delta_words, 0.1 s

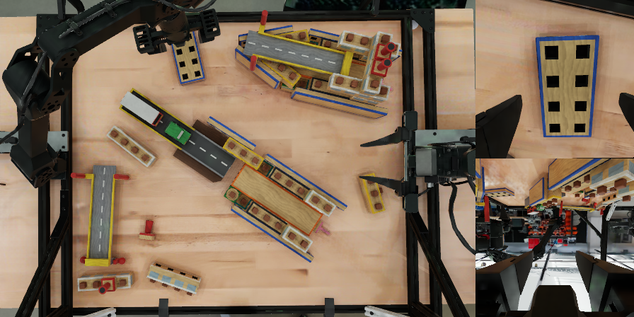R 245 643 7, -94 34 1, -1 1 -100, 54. L -132 785 285, -1 100 0, 97 1 23, 78. Camera 851, 0 100 2, 100 0 0

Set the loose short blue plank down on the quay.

R right 0 open 1 L left 3 down 3 away 4 tipaway 0 open 1
